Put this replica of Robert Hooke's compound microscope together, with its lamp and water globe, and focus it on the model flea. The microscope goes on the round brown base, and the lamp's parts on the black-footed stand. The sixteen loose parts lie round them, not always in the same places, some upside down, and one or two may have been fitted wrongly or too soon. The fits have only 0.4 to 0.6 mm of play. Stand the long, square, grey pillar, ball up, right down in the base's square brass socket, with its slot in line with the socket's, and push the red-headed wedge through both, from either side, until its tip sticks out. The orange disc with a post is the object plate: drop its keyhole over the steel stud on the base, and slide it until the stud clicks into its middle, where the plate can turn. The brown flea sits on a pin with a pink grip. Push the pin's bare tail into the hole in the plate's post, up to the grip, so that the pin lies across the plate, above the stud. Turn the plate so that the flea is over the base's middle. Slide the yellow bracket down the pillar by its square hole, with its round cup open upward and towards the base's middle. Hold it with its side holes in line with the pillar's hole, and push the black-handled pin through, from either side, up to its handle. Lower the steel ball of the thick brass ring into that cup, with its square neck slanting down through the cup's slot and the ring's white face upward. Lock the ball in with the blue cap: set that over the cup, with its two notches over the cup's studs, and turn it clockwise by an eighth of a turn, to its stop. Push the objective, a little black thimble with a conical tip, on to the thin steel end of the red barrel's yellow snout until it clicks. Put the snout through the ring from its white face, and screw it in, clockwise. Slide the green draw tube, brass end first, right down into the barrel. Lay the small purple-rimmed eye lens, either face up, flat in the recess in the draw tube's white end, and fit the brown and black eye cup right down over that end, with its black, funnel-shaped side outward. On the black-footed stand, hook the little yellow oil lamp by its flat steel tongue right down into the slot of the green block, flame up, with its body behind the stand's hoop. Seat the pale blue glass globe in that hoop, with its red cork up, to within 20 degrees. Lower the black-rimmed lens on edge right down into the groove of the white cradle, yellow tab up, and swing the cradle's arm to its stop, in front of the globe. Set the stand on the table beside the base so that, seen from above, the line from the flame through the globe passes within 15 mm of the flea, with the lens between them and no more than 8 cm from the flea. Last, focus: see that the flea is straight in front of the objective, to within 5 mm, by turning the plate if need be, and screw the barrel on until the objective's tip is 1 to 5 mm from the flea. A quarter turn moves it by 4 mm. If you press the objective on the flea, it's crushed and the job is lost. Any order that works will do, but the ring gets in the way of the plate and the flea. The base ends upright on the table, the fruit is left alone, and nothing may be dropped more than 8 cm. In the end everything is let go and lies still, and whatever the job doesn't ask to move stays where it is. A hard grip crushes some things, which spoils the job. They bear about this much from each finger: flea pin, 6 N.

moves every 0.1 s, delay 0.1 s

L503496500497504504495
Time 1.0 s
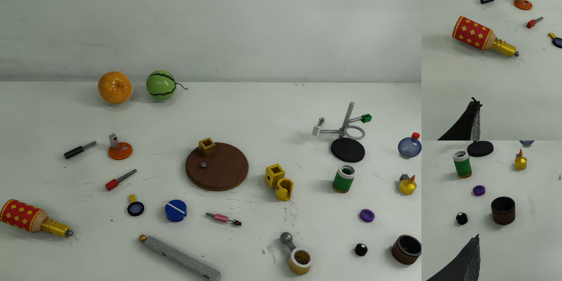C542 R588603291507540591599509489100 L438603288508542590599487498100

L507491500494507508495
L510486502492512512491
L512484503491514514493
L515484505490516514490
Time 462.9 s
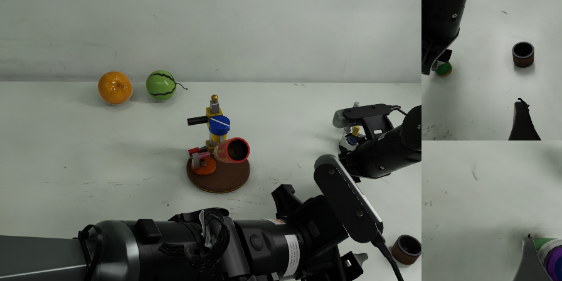C542 R567623363486587548597501526032 L546595309575553540535520409042

hold
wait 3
L491496511501496501500
L481492523502493502500
L480492523502493502500
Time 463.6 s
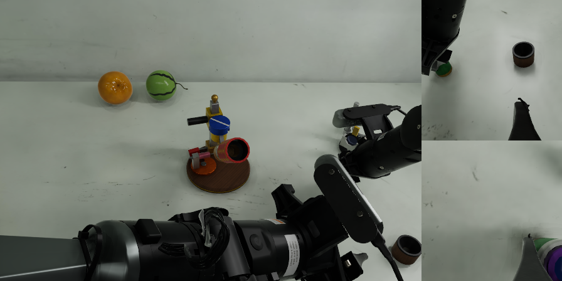C542 R567623363486587548597501526032 L545595310574553541536520409042

R499494500 L474488527502492502500
R498487500 L471486528502492503500
R498483499 L468485529502491504500
R492475497503498500490 L465485529501491504500
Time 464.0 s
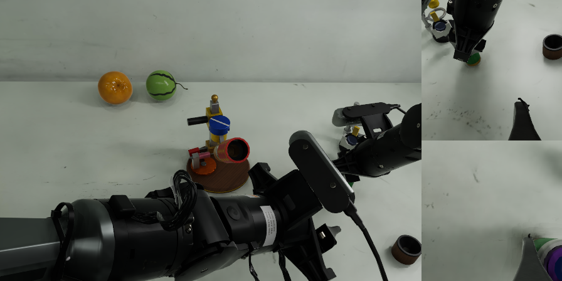C542 R567622364486587548597501526032 L536592319568555549543524413042

R487468496506497500490 L463483529501491504500
R483465496508495499490 L464481527501492503500
R479465492509494500490 L464480525501492503500
R476465490510493500490 L464480523500493503500
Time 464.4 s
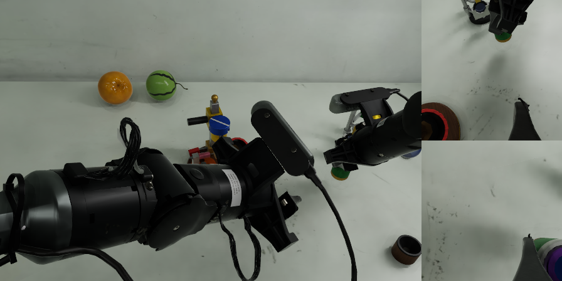C542 R562612363484583553595499531032 L525589327560558555550527417042

R473463490512493500490 L463480521500493503500
R481473493509495500490 L474484515500495502500
R482472492510495501490 L473484512500496501500
R481470489511494501490 L469482512500495501500
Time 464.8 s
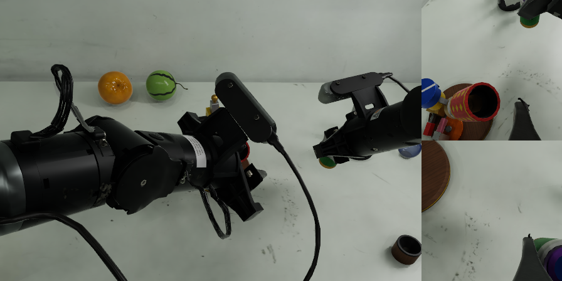C542 R555604361480578560593496537032 L516585332555560558553529420042

R476464487513493501490 L463479513500495502500
R481472491510495501490 L473484510500496501500
R481472489510495502490 L472482508500497501500
R480471486511494502490 L468480507500497501500
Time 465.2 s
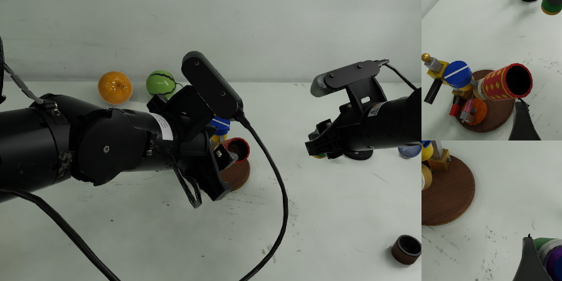C542 R548595358475571566590492543032 L506581336551561560556530423042

R476467483513492502490 L463477507499496501500
R469470484515491503490 L463475505500497501500
R464476485516491504490 L465476502
R466483487514493505490 L471478500
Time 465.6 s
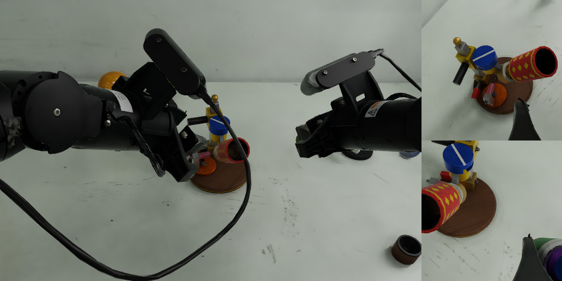C542 R539587353467561572585487550032 L495576338548562562558530424042

R465490487514494505490 L483484499
R466494487515494505490 L492490499
R467496488514495505490 L497493499
R477497492511496504490 L499494499
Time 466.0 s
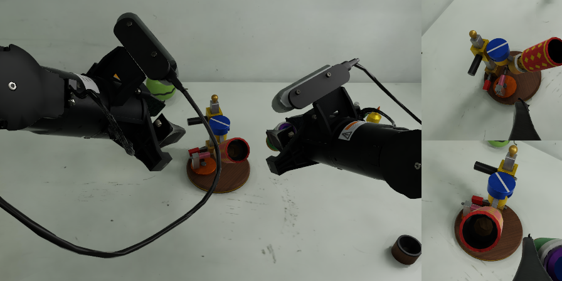C542 R527585349459548577582482555032 L490573338548563562558531424042

R482499492510497501490 L498494500
R485502492509499501490 L498494500
R486503491509499501490 L499494500
R489503493507500501490 L499496500
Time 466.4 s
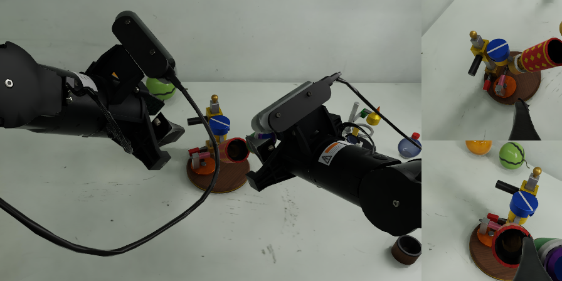C542 R520585346455539580579477556032 L489572338548562562558530424042

R492502494506500501490 L500498500
R494501495505500500490
R495503497505501501490
R496504499504501500490
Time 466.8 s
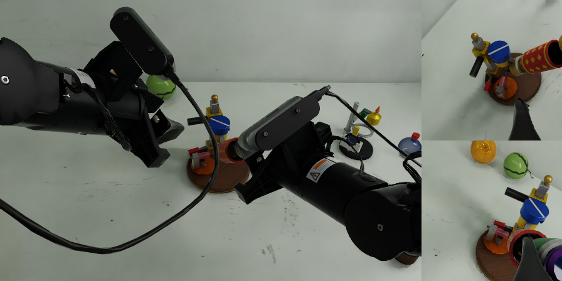C542 R517586344453533582579473556032 L489571338548562562558530424042

R496506500504501500490
R497505500503501500490
R499503500
hold
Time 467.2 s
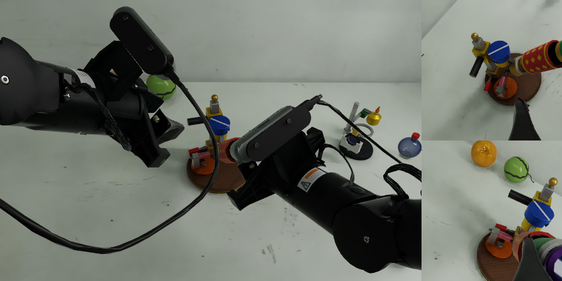C542 R515588344454530583579471555032 L489571338548562562558530424042

R502500500
R502500500
hold
hold
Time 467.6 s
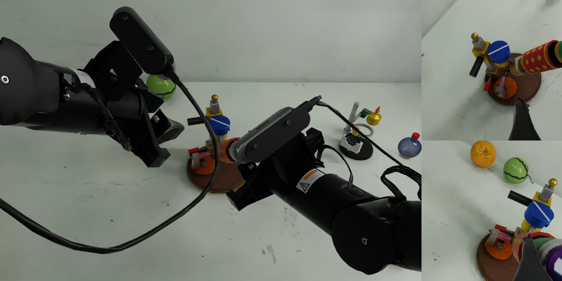C542 R515588344454530583579471554032 L489571338548562562558530424042

hold
hold
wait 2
R500501499504500502490
R501502499508500503490
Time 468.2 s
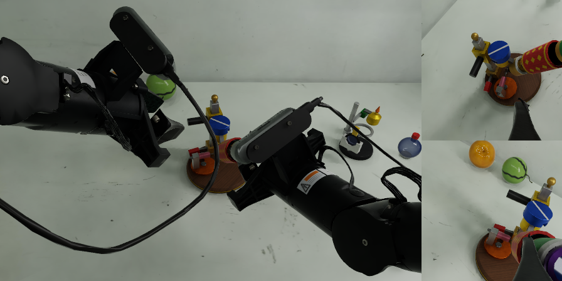C542 R515588344454530584579471554032 L489571338548562562558530425042

R501502498511500504490
R499501498512499504490
R497500498513499504490
R497500498513498504490
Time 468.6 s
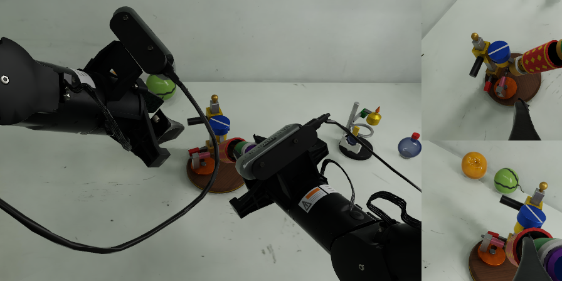C542 R517589344455517587581468548032 L489571338548562562558530425042

R498501497513498504490
R498501496512498504490
R498500497508499502490
R497498498505499501490
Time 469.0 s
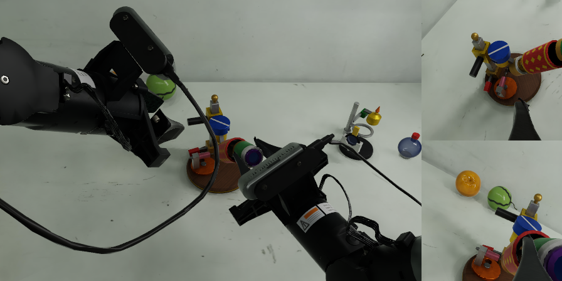C542 R517590343454505589582465545032 L489571338548562562558530425042

R497498498
R498500499
R498501499
R498501499
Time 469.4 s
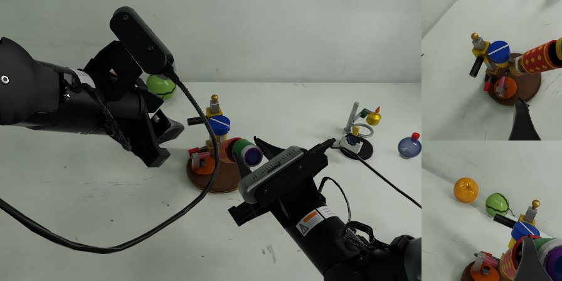C542 R516589343454502589583465544032 L489571338548562562558530425042

R498501499
R498501499
hold
hold
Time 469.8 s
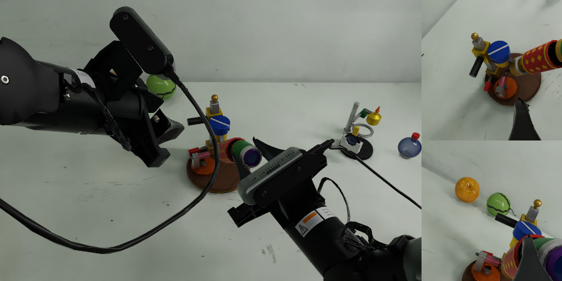C542 R516589343453502588582465544032 L489571338548562562558530425042

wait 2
R500501501
R500502503
R500502504
R500502505
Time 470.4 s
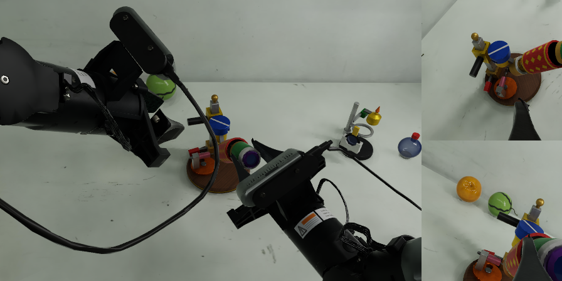C542 R516590343453502588582464545032 L489571338548562562558530425042

R500500505
R500500505
R501501503
R501502502
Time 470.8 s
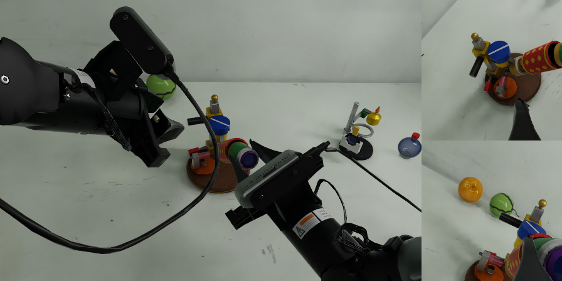C542 R515590343452502588581464545032 L489571338548562562558530425042

R501502501
R501503501
R502503501
R502503501
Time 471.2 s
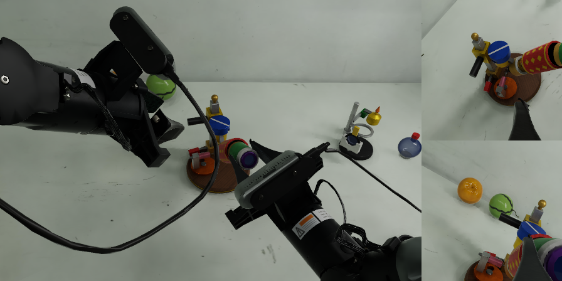C542 R515590343452501588582463545032 L489571338548562562558530425042

R502503501
R502503501
R502503501
R502503501
R502503501
R502503501
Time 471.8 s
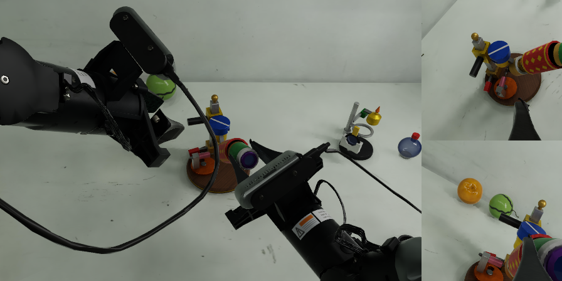C542 R515590343452501588582464545032 L489571338548562562558530425042

R501502501
R501502501
R501502500
R501502500
R501502500
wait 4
R500501501497500499490
R500500503494500498490
R500500503491500498490
R499500504490500497490
